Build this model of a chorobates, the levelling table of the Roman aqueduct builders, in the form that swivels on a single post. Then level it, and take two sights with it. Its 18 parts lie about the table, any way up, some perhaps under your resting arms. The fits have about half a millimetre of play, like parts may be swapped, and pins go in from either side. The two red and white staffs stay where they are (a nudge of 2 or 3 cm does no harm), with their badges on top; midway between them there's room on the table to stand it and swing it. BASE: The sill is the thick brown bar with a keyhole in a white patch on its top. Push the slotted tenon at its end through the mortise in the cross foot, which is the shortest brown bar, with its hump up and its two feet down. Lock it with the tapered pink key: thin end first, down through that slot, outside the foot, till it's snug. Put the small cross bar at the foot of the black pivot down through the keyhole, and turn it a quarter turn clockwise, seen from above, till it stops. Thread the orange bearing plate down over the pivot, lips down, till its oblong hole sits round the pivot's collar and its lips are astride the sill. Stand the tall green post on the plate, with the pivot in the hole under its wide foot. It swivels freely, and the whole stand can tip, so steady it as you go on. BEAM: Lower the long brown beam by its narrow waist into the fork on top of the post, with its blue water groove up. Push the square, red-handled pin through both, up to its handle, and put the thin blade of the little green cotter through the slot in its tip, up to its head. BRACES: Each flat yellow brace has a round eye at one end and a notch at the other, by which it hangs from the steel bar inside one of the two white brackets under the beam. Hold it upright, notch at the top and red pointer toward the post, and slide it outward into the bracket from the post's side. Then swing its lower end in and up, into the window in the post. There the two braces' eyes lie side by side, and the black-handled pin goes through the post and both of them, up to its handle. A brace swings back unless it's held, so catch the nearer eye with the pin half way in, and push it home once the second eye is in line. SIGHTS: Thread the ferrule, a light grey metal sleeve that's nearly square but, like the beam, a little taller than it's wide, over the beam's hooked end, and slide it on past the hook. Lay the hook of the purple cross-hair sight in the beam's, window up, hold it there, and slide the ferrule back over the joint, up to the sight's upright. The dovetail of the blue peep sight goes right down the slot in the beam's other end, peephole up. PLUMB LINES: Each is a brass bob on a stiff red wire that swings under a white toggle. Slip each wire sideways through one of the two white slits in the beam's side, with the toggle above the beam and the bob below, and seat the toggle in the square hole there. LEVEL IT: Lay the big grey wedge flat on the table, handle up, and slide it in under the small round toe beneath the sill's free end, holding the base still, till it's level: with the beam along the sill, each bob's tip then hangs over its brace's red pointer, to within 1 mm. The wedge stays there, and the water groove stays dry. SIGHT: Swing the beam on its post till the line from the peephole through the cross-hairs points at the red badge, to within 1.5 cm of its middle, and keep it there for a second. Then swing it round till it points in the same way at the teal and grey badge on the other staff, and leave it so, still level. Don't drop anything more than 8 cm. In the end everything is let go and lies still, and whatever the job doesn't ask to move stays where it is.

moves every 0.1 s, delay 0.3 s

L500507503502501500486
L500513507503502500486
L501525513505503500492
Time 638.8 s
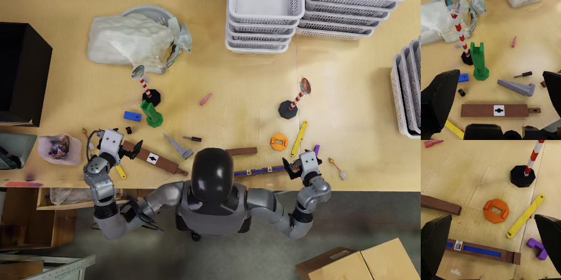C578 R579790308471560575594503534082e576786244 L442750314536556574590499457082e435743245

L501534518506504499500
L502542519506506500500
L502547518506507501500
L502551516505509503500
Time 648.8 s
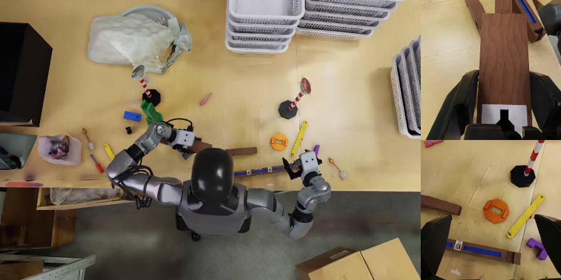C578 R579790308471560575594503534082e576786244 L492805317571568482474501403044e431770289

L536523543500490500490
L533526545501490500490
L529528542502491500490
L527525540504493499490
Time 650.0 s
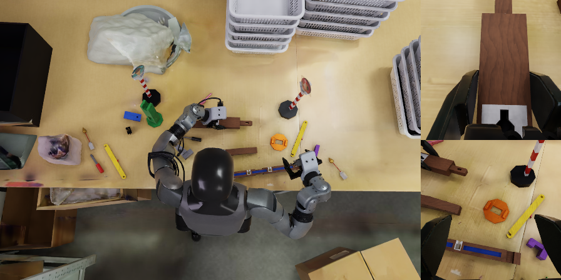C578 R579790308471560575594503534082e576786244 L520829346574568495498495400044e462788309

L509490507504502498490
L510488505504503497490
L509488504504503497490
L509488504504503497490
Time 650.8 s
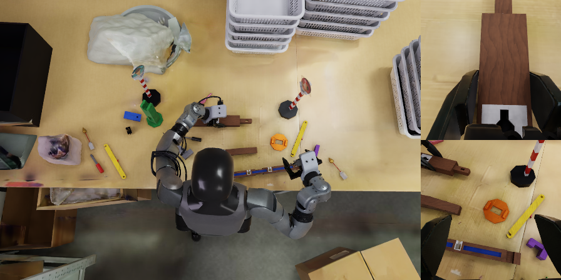C578 R579790308471560575594503534082e576786244 L520832349574568496499495400044e466788310

L509487503504503497490
L508488504504502497490
L509488504504502497490
L509488504504502498490
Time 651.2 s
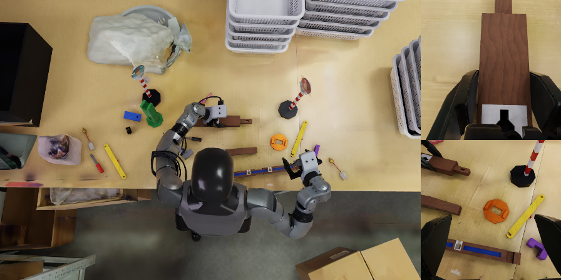C578 R579790308471560575594503534082e576786244 L520832349574568496499495400044e466788310

L509488504504502498490
R496503501500496500478 L508488504504502498490
R492506502500493499478 L509488504504502497490
R485512503500487498488 L509488504504503497490
R480516504499482498500 L509488504504502497490
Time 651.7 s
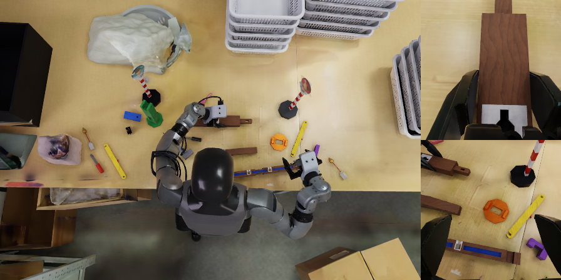C578 R579790308471560575594503534077e576786244 L520832349573568496499495400044e466788310

R475521506499476497500e502492493 L509488504504502498490
R470525507499472497500e506488495 L509488503504502498490
R463527508499468497500 L509488503504502497490
R461528509500466498500 L509488504504503497490
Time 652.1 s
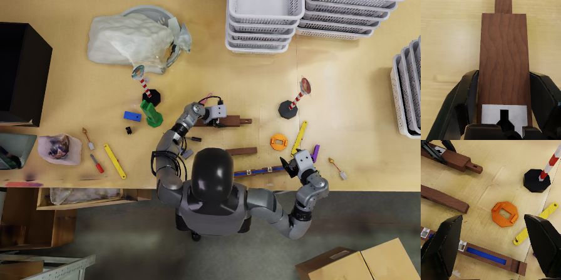C578 R574794309461561569587501548061e575786244 L520832349574568496499495400044e466788310

R462530508499465496500 L508488504504502497490
R464532507498465496500e515494526 L508488504504502498490
R464532506498465496500e515493532 L509488504504502498490
R463533505498466497500 L508488504504502498490
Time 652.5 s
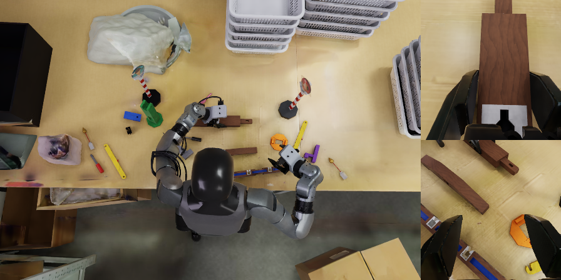C578 R561803312440563550564500577061e578784246 L520832349574568496499495400044e466788310

R465530504498469497500 L508488504504502498490
R470529502498472496500 L509488504504502497490
R477523500498477496500e501499532 L508488504504502497490
R481519500498481498500e501496528 L508488504504502497490
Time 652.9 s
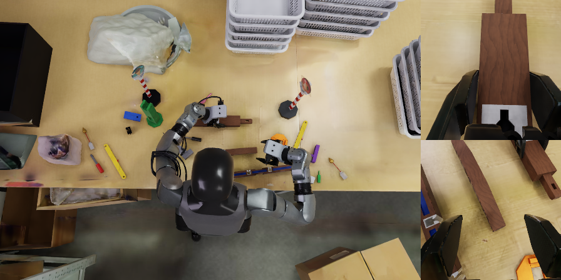C578 R548814316428566521527498596061e582783258 L520832349574568496499495400044e466788310

R486513499498486499500 L508488504504502498490
R487509501499489500500 L508488504504502498490
R490506501500492500500 L508488504504502498490
R493505502500493499500 L508488504504503497490
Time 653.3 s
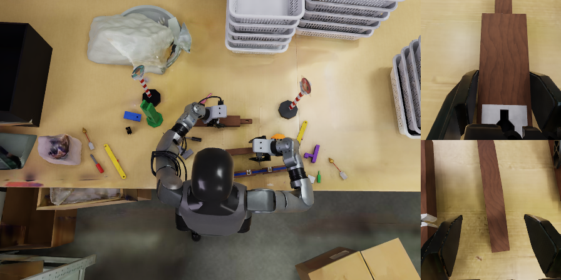C578 R541822316429571500499500600061e582784269 L521831349574568496499495400044e466788310

R495502502501495500500e503492511 L508488504504502497490
R496500503501496500500e504489510 L508488504504502498490
R496498502 L509488504504502498490
R495497502 L508488504504502498490
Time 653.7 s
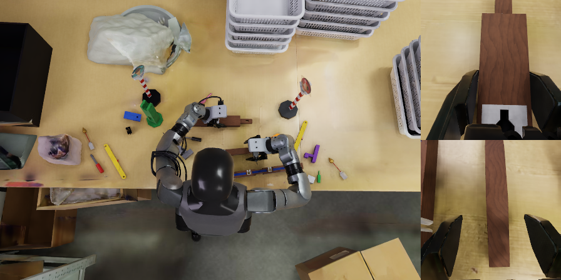C578 R538825316430571492490501600061e581785273 L520832349574568496499495400044e466788310

R498496503 L508488504504502497490
R498495503 L508488504504502497490
R499495504 L509488504504502497490
R498495504 L508488504504502498490
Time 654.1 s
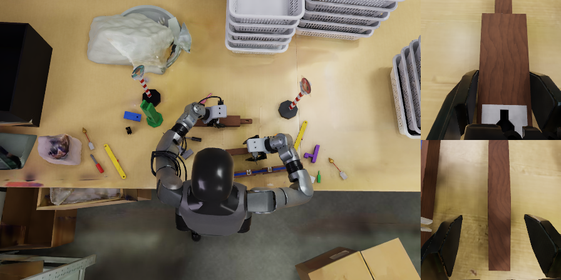C578 R537826316431571490487502599061e582783275 L520832349574568496499495400044e466788310

R498495503 L508489504504502498490
R498495503 L508489504504502498490
R498495504 L508488504504502497490
R499495504 L509488504504503497490
R499495504 L509488503504503497490
R499495504 L508489504504502498490
R499495504 L509488503504502498490
R498495504 L509488504504502498490
R499496503 L508488504504502498490
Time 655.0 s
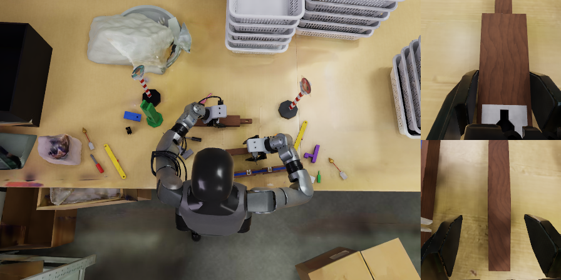C578 R537826316431571490487502599061e582783275 L520832349574568496499495400044e466788310

R499496502 L507489504504502498490
R499496502 L508489504504502498490
R495503504503500501487 L508489504504502498490
R492510505505501502487 L508489504504502498490
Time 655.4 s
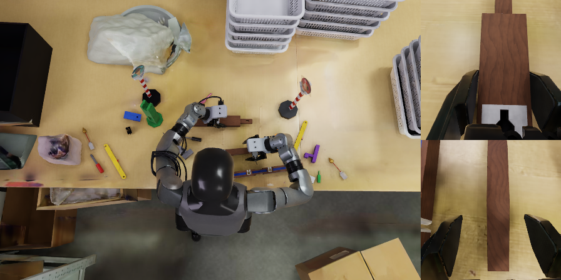C578 R537826316430571490487502599061e582783276 L521831349574567496498495400044e466788310

R491515504505501501493 L508488504504502498490
R492516503504501501500 L508488504504502498490
R493513502 L507490502503502498490
R495511502 L506491502503502498490
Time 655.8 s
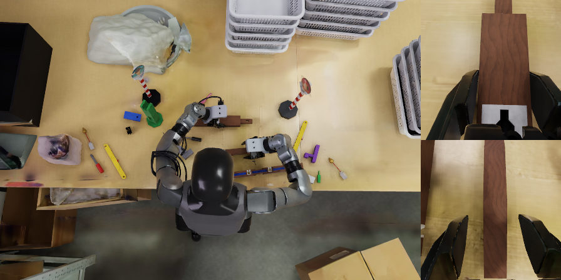C578 R535828317429570492488499599049e581784275 L521831349574568496498496400044e466788310

R496507501 L506491503503502498490
R496505501 L505492503502502498490
R497502501 L505492503503501498490
R498500502 L506492503502501498490
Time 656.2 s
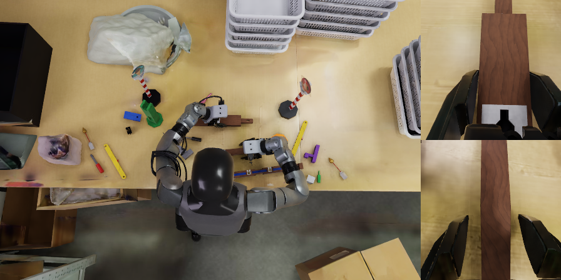C578 R534832317429570494489497599048e579787275 L521831349574567496498496400044e466788310

R498499502 L507491502503502498490
R498498502 L505492502
R498498502 L505492503502501498490
R498498502 L506492503502501498490
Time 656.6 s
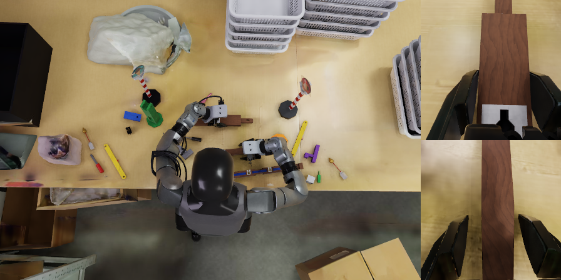C578 R533834317429570494489497599048e579787275 L521831349574567496498497400044e466788310

R497498502 L506492502502501498490
R497498502 L506491502503501498490
R497498502 L506491502503502498490
R498498502 L506492502502502498490
R498498502 L505493503
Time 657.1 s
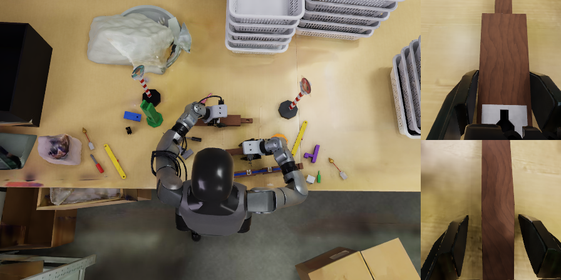C578 R533834317429570494489497599048e579787275 L521831349574567496498497400044e466788310

R498498501 L505492503
R498498501 L506491502503502498490
R498498501 L507491502503502498490
R499498502 L507491502503502498490
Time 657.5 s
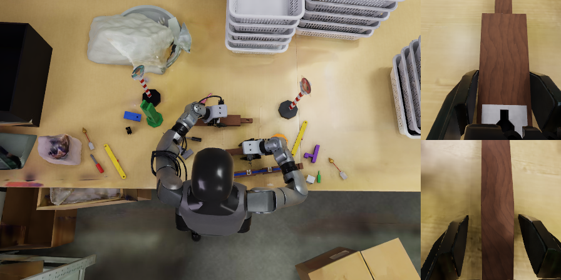C578 R533834317429570494489497599048e579787275 L521831349574567496498496400044e466788310

R499498501 L506492502503501498490
R499499501500500500460 L506492502503501498490
R499499501500500500460 L506492502502501498490
R500499501500500500466 L505492503
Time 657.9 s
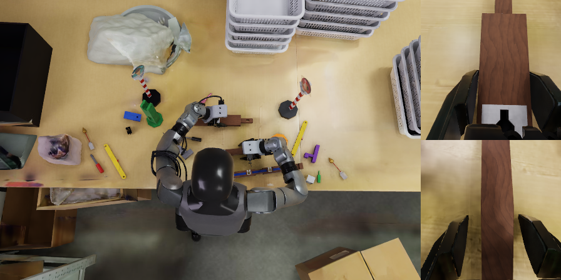C578 R533834317429570494489497599048e579787275 L521831349574567496498497400044e466788310

R499499501501500500477 L504493503
R499499501501500500477 L505493503
R499499501501500500477 L505492503502501498490
L506491503503502498490
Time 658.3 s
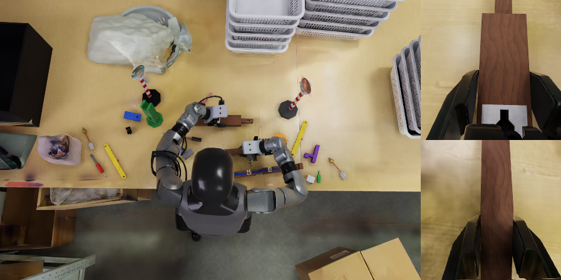C578 R533834317429570495489497599024e579787275 L521831349574567496498497400044e466788310

L506491503503502498490
L506491502503502498490
L506492502502501498490
L506492502502501498490
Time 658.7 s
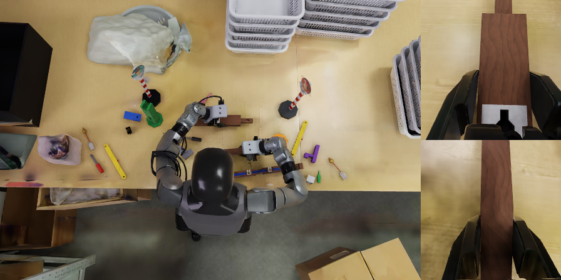C578 R533834317429570495489496599024e579787275 L521831349574567496498497400044e466788310

L506492502502501498490
L506492502502502498490
L506492502502502498490
L506492502502501498490
L506491502503501498490
L506491502503502498490
L506492502502502498490
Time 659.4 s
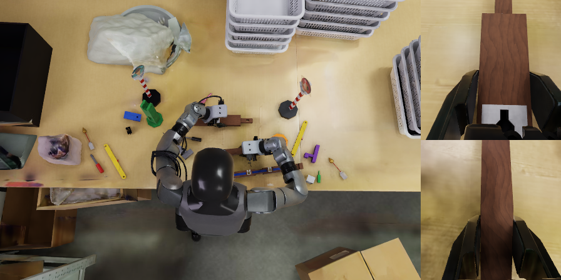C578 R533833317429570495489496599024e579787275 L521831349574567496498496400044e466788310

L505493503
L506492503
L507491502503502498490
L507491502503502498490
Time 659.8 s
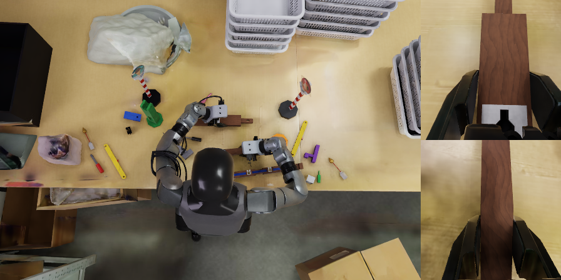C578 R533833317429570495489496599024e579787275 L521831349574567496498497400044e466788310

L506491502503502498490
L506492502502501498490
L506492502503501498490
R500494500 L506492502503501498490
R500488500 L506492502502502498490
R502479500 L505492502
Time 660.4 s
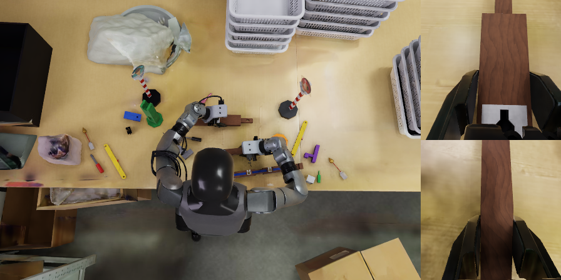C578 R533833317429570495489496599024e579787275 L521831349574567496498497400044e466788310

R504474501499502501490 L505493503
R513476504500507501490 L506491502502501498490
R519481507501510502490 L506492502503501498490
R527483510502515502490 L506491502503501498490
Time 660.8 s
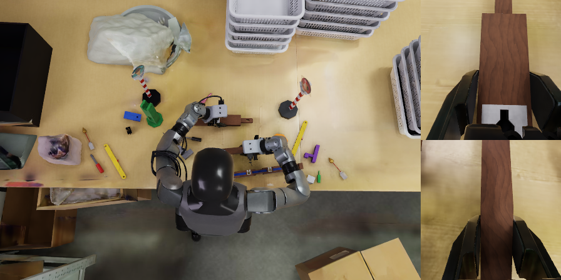C578 R533829318429571496489495599024e580785275 L521831349574567496498497400044e466788310

R530481514504518503490 L506492502502502498490
R534480516504521504490 L504492503
R535479518504523504490 L505493503
R534481519504524504490 L506492502503501498490
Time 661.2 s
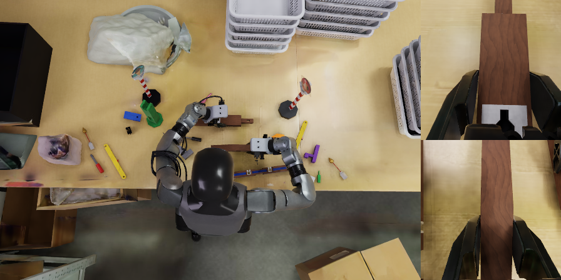C578 R541823319429570505502495600024e584781271 L521830349574567496498497400044e466788310

R532484518503525503490 L506491502503501498490
R528488517502525503490 L506491502503502498490
R526491516502525503490 L505492502
R521493515501525503490 L505493503
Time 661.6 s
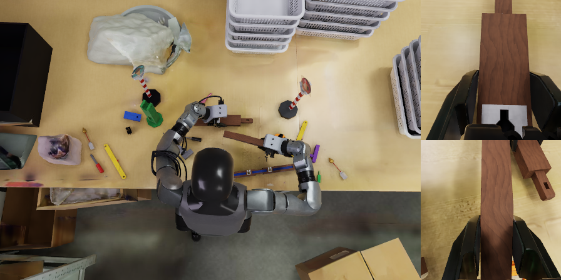C578 R552817324430566527529492595024e586777265 L521831349574567496498497400044e466788310

R518496514500525502490 L505492503
R513500513499525502490 L505493503
R510503512499525502490 L505492503
R507506510498525502490 L505492503
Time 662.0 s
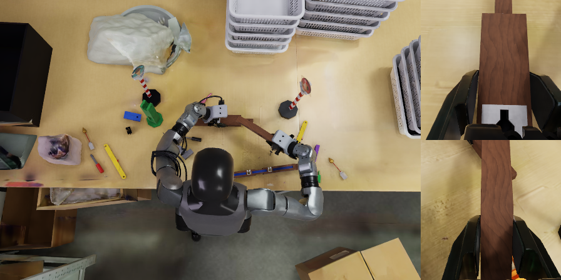C578 R561815329440564547556493582024e586776261 L521831349574567496498497400044e466788310

R505509509497525502490 L505492503
R502512508497525501490 L505492503
R499514508496525500490 L505492503
R495516507496524499490 L506492503
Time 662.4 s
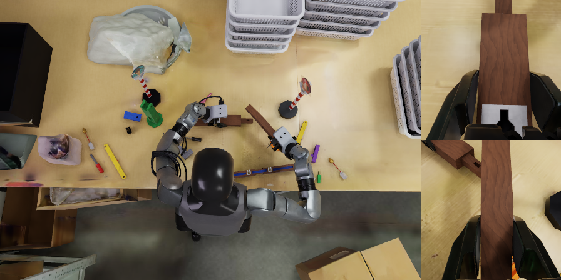C578 R564816333455564562578495562024e585778259 L521831349574567496498497400044e466788310

R493519505494524499490 L505492503
R491522503494523498490 L504494502
R489523503494522498490 L504495501
R490521501494517497490 L504495501
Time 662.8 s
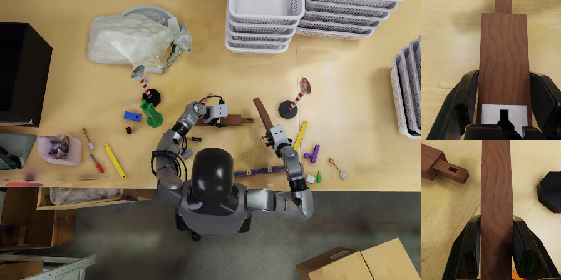C578 R563821337475565572594498535024e581786261 L521830349574567496497498400044e466788310

R491517501495514497490 L504495501
R492514500496510497490e475517508 L504495501
R493512500497508498490e478514506 L504495501
R497509500498506497490 L504495501
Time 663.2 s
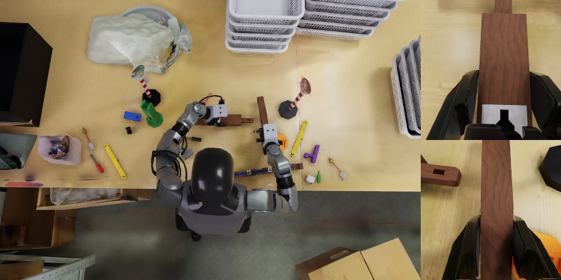C578 R559827339494569572599498510024e572796265 L522830349574567496497498400044e466788310

R498506501499505497490 L504495501
R496505501499503498490 L504495501
R495504501499502498490 L503496501
R496502501 L502498501
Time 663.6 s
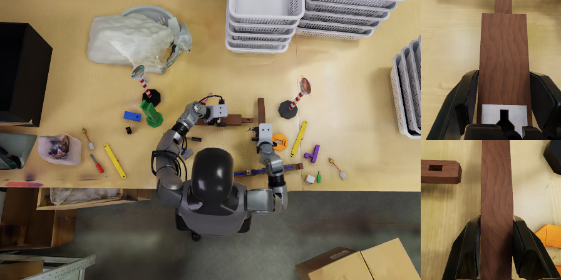C578 R557831339502572570600498500024e565800267 L522830349574567496497498400044e466788311

R496502500 L501499500
R496501500
R496501501
R496501501
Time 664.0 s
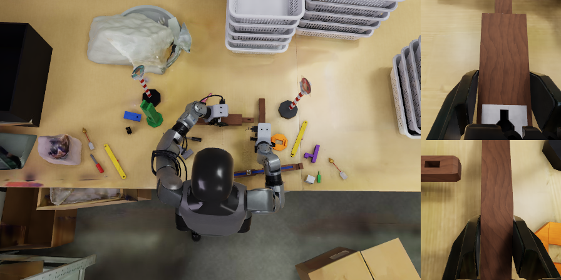C578 R557832339506572569600496496024e563801267 L522829350575566497497499400044e466787311

R496501500
R496500501
R496500501
R496500501
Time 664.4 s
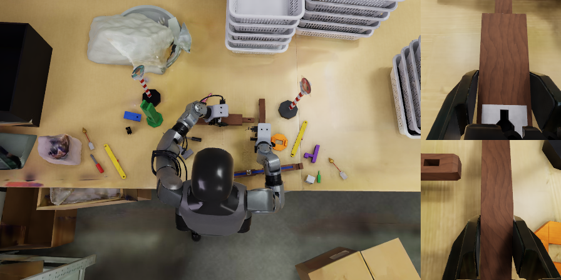C578 R557832339506572569600496496024e563801267 L523829350575566497496499400044e466787311

R496500501
R496500501
R496500501
R496499501
R497499501
R495495503502499499490
R494491506503498498490
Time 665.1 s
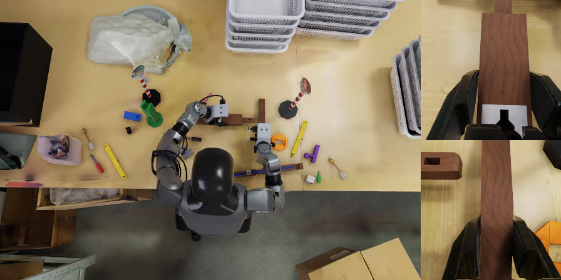C578 R557832339506572569600496496024e562801267 L523829350575566497496499400044e466787311

R493492505503498498490
R492496503
R493499501
R492500501
R492500501
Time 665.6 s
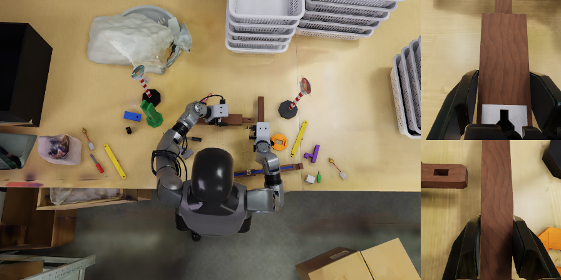C578 R556830340506571571600494497024e562801268 L522829350575566497496499400044e466787311

R492499501
R494499501
R495499501
R496499501
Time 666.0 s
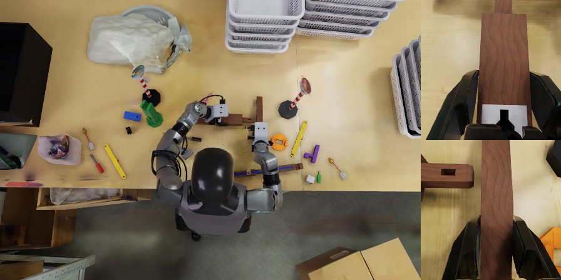C578 R554830340506571571600494497024e561802269 L522829350575566497496499400044e466787311

R496499501
R496499501
R497499500
hold
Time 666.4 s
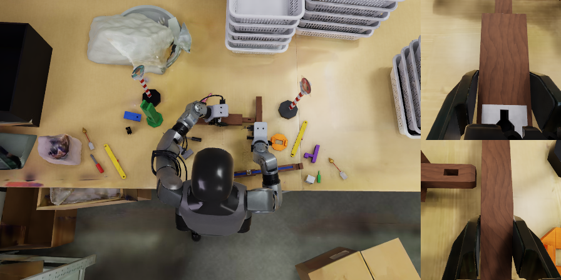C578 R554830340506571571600494497024e561802269 L522829350575566497496499400044e466787311

hold
hold
hold
R498501500
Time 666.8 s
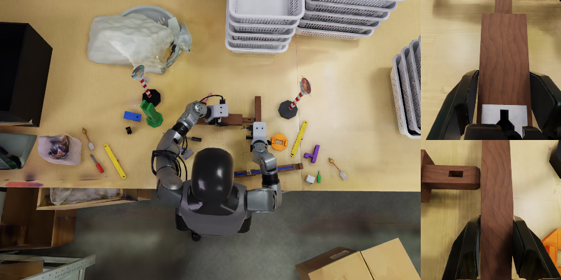C578 R553830340506570571600494498024e560802269 L522829350575566497496499400044e466787311

R497501500
R497501500
R497500500
R496500500
R496500501
R496500501
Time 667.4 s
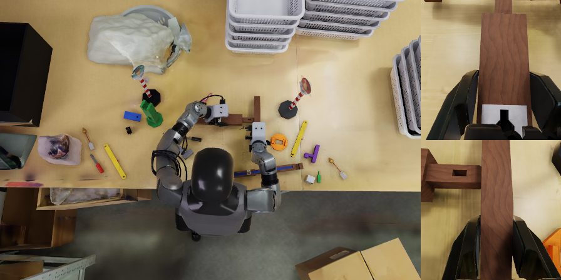C578 R552830340506570571600494498024e560802269 L522829350575566497496499400044e466787311

R495500501
R495500501
R496500501
R497500501
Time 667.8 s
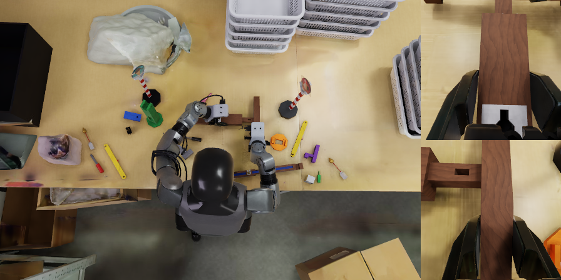C578 R551830340507570571600493497024e559802269 L522829350575566497496499400044e466787311

R497499501
R497499501
R497500501
R497499501
R497499501
R497500501
R497499501
R497499501
R497499501
R497499501
R497499501
R492500501501500501506
R488500501
R486500502
R484500502
